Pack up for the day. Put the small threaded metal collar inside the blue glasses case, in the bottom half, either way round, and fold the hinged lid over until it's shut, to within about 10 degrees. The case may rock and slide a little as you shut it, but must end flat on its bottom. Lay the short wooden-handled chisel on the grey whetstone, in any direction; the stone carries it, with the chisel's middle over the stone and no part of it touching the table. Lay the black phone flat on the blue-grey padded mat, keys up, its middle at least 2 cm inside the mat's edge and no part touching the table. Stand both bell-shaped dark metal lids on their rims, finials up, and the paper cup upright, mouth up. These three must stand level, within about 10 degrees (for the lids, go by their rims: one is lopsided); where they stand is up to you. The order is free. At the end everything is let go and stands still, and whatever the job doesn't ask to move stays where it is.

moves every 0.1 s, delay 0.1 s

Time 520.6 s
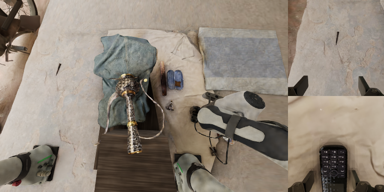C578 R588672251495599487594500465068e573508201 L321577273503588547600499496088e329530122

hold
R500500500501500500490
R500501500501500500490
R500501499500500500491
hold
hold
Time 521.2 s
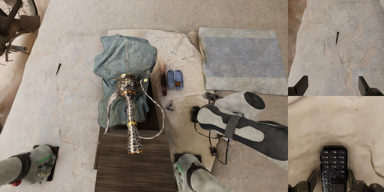C578 R587672251495599487594500465058e573508201 L321577273503588547600499496088e329530122

hold
R500501499500500500460
R500501499500500500460
R500501499500500500460
R500501499500500500460
R500501499500500500460
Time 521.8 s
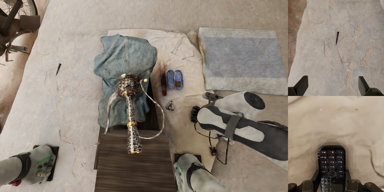C578 R587672251495599487594500465046e573508200 L321577273503588547600499496088e329530122

R500501499500500500460
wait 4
R500486500
R500471500
R500457500
R500444501
R502450501
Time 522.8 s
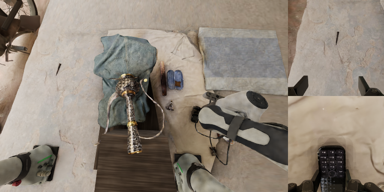C578 R587668251494599486594501465046e573506197 L321577273503588547600499496088e329530122

R504462500
R505477497500501497490
R505488495499501497490
R505493495498502497490
R505493497498501497490
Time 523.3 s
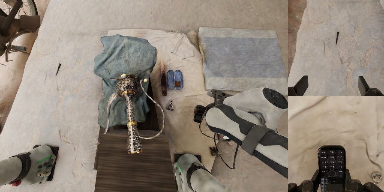C578 R586659252493599488594502466046e571503185 L321577273503588547600499496088e329530122

R504493499
R502494502
R500496503
R499498503
R499500502
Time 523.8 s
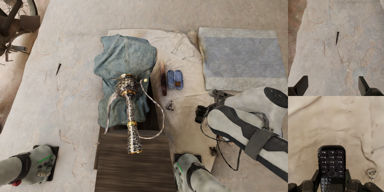C578 R588657251495599487594500465046e571503183 L321577273503588547600499496088e329530122

R499501501
R499501501
hold
hold
hold
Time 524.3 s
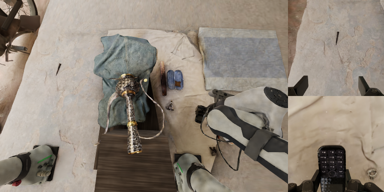C578 R587657251495599487594500465046e571503183 L321577273503588547600499496088e329530122

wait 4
R509501513
R518501525
R525502535
R530505540
R532508542
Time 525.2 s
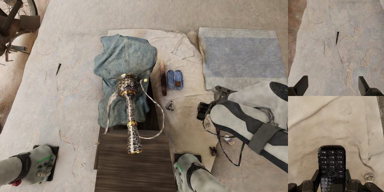C578 R591655257496599488593500463046e572504186 L321577273503588547600499496088e329530122

R532510541
R532510542499498502490
R532509542499498502490
R531509541499498503490
R529508542500498503490
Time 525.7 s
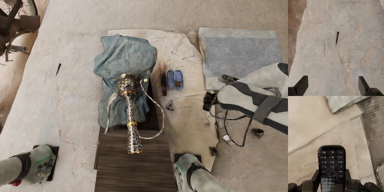C578 R602655271498599487593498464046e575507198 L321577273503588547600499496088e329530122

R528508544500498504490
R526509544500499504490
R526509545500499504490
R526510546501499505490
R525510545501499505490
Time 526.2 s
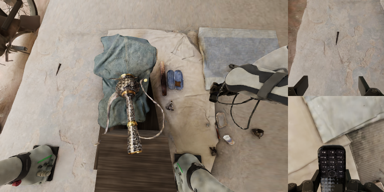C578 R614654285499599487593496464046e578512209 L321577273503588547600499496088e329530122

R525511545501499505490
R525511546501499505490
R524511546501499505490
R523514547501499506490
R523517547501499506490
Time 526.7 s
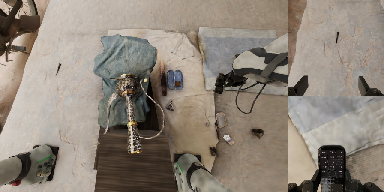C578 R625654299500599486593495464046e582519219 L321577273503588547600499496088e329530122

R521519544501498506490
R514519536502498506490
R507525527502498506490
R501528520502499506490
R497529515502499507490
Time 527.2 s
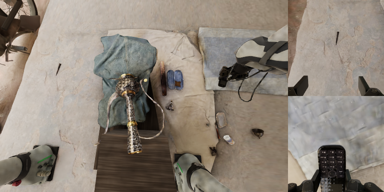C578 R633657310501599486593494464046e586528228 L321577273503588547600499496088e329530122

R496527513502499507490
R496524513503499507490
R496522513503499506490
R496520513504499506490
R495520513504499506490
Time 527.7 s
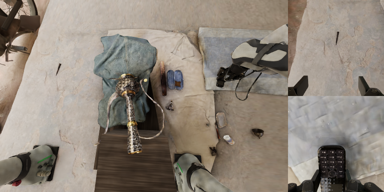C578 R634663311500599484593494464046e587532232 L321577273503588547600499496088e329530122

R495520513504499506490
R495519513504499506490
R495517512504499506490
R495515512505499506490
R495513511505499506490
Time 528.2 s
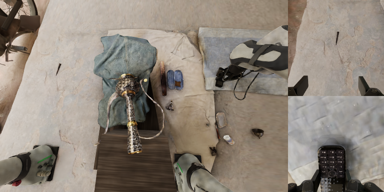C578 R635666312500599483593494465046e588534233 L321577273503588547600499496088e329530122

R494512511505499506490
R494512510505499506490
R493512510504499506490
R495511508503499505490
R498508506502499504490
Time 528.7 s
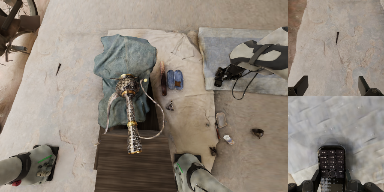C578 R634667313497599486594498465046e589535234 L321577273503588547600499496088e329530122

R499504504
R499500502
R499498501
R498498500
R499499499
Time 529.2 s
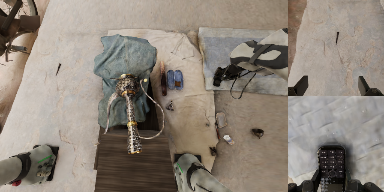C578 R633669315495599488594501466046e590537234 L321577273503588547600499496088e329530122

R499499498
R500499498
R500499498
R499499498
R499499498
R500499498
R500499498500500500514
R500498498500500500514
R499498498500500500514
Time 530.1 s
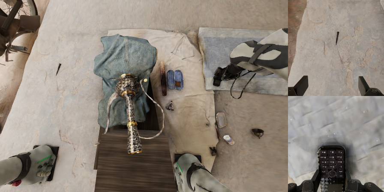C578 R633669315494599488594501466049e590537234 L321577273503588547600499496088e329530122

R499498498500500500508
R499498498
R500498498
R499498498
R499498498
R499499497
R499499497
R499500497
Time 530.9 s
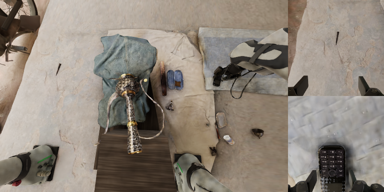C578 R633669315495599488594501466060e590536234 L321577273503588547600499496088e329530122

R499500497
hold
hold
hold
hold
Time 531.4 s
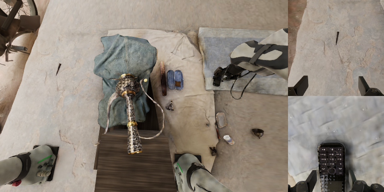C578 R633669314494599488594501465060e590536234 L321577273503588547600499496088e329530122

hold
R501476502
R501452503
R499454487499498499500
R497465472499496499500
R496483456498495499500
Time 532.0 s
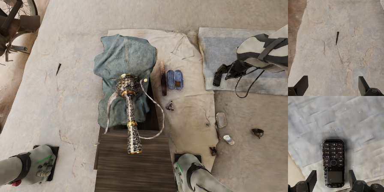C578 R633659314494599488594502466060e588531231 L321577273503588547600499496088e329530122

R496498456497495499500
R498504454498494498500
R499504455498493497500
R500502452499492496500
R501499460499493496500
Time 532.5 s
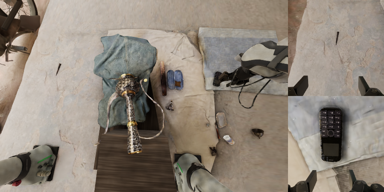C578 R630657299492599486596503471060e586523223 L321577273503588547600499496088e329530122

R501497459499493496500
R501495458499492496500
R501496454499491496500
R502496462499493496500
R502496460499493496500
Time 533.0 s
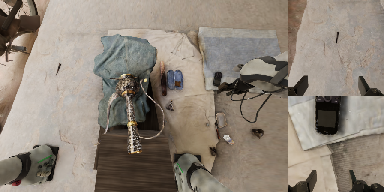C578 R628658283493598483597503477060e584517215 L321577273503588547600499496088e329530122

R502496459499492496500
R502497455499491496500
R503496462500492496500
R503495461500492496500
R504495460500492496500
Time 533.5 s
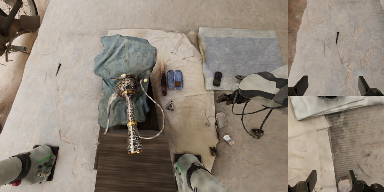C578 R625658268494598481599502484060e582512206 L321577273503588547600499496088e329530122

R504495455500492496500
R505495464500493496500
R504494462500492497500
R504493461500492497500
R504494457500491496500
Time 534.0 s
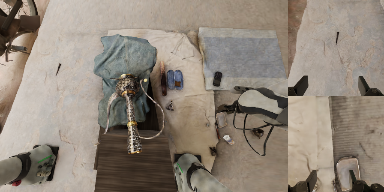C578 R623658252495598479599503490060e581508198 L321577273503588547600499496088e329530122

R506494465501493496500
R505493464501493496500
R505493462501492497500
R505493459501491497500
R506493466501492496500
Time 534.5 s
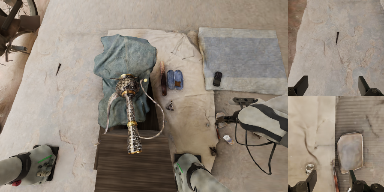C578 R621659237497597476600503497060e579505188 L321577273503588547600499496088e329530122

R506492469501493496500
R507492475501494496500
R508492478501494496500
R510493482502495496500
R511493485502495496500
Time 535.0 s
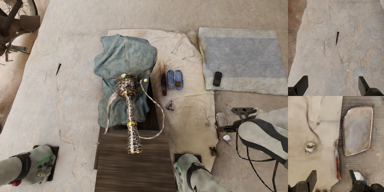C578 R619659225497597475600503503060e577503180 L321577273503588547600499496088e329530122

R512493488502496496500
R513493491502496496500
R513493492501496496500
R513494492501496496500
R513494492501496495500
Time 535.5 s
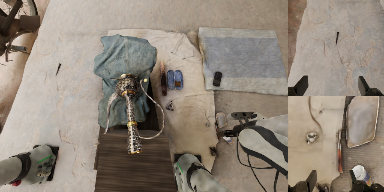C578 R618659220497597475600504505060e576503175 L321577273503588547600499496088e329530122

R514494494501497495500
R514493497502497495500
R515493500502498495500
R515493501502498495500
R516493502502498496500
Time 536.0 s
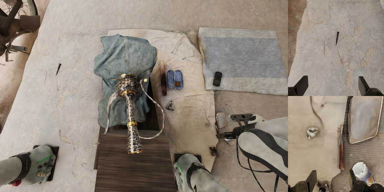C578 R617659218498597475600504507060e575503174 L321577273503588547600499496088e329530122

R516493502502498496500
R514494501501498496500
R510495501501499497500
R505497501
R501499502
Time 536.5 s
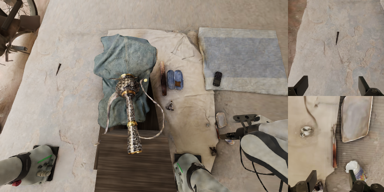C578 R621657218501597476600501508060e575503172 L321577273503588547600499496088e329530122

hold
R499502501
R499502500
R499502501
R499502501
R499502500
R499502500
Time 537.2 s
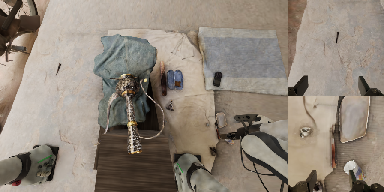C578 R622657218502597477600500508060e574503171 L321577273503588547600499496088e329530122

hold
hold
hold
hold
R500513502499500500472
R500522503499500500472
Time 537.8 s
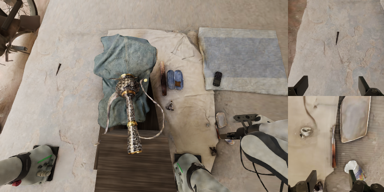C578 R621657218502597477600500508059e575503172 L321577273503588547600499496088e329530122

R499529504499500500474
R499525502498500500490
R500523502
R502518504
R504514506
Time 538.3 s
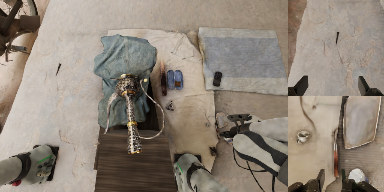C578 R620665218502597476600500508032e579504181 L321577273503588547600499496088e329530122

R506512506
R506511506
R506511506
R506511506
R506511506
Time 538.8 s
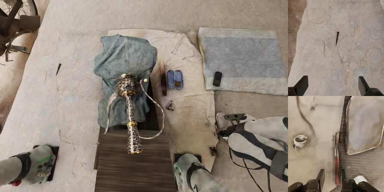C578 R619669219502597476600500508032e582505187 L321577273503588547600499496088e329530122

R506508505
R506505505
R506502505
R506500505
R506500505
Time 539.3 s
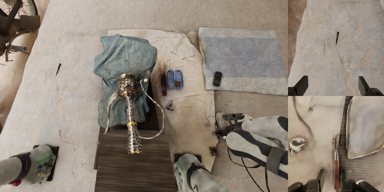C578 R619672219502597476600500508032e583506191 L321577273503588547600499496088e329530122

R506500504
R505500503
R504501502
R502501500
hold
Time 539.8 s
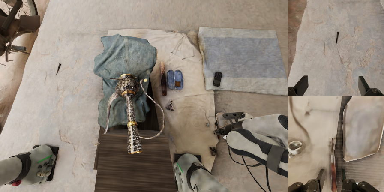C578 R621672220503597476600499508032e584506191 L321577273503588547600499496088e329530122

hold
R499499498
R499499498
R499499498
R499499498
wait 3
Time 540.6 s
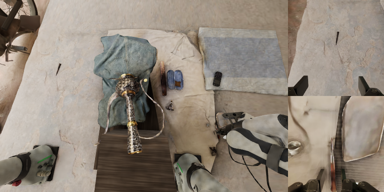C578 R621672220502597475600500508032e584506192 L321577273503588547600499496088e329530122

hold
hold
R499499500501500501468
R499499500501500501468
R500500500501500501470
R500500500501500501486
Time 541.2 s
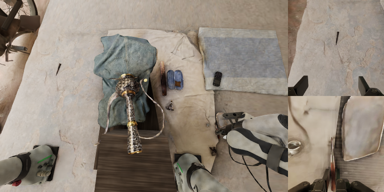C578 R621671220502597475600500508012e584506192 L321577273503588547600499496088e329530122

R499500501501500501491
R499500501501499501491
R499500501500499500491
hold
hold
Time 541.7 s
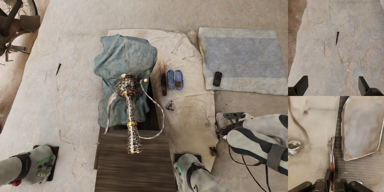C578 R621671220502597475600500507009e583506191 L321577273503588547600499496088e329530122

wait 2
R500486501
R500471501
R500457501
R500446503
R500454504
R498468503
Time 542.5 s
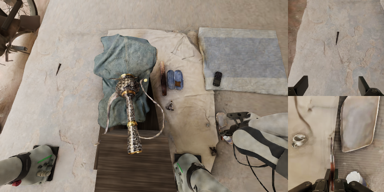C578 R622663220502596474600500508009e580504184 L321577273503588547600499496088e329530122

R496483501
R494494498
R495498497
R496498498
R497497500
